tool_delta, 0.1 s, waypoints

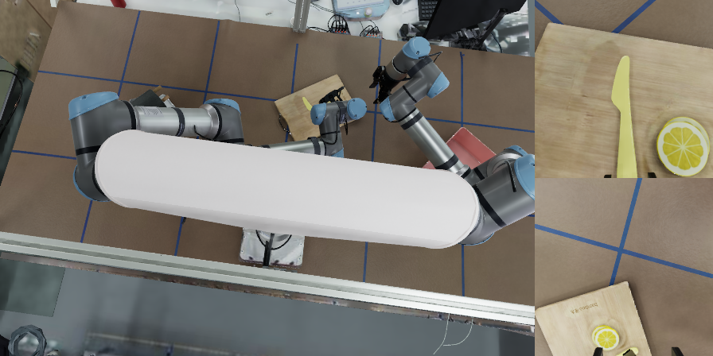R 444 1338 692, -17 99 -3, 14 -1 -99, 66. L 279 1524 663, -20 94 27, 80 0 60, 37. Camera 1581, 1 97 25, 100 -1 0

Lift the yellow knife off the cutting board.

R501500500501499501501 L509499524500500500501
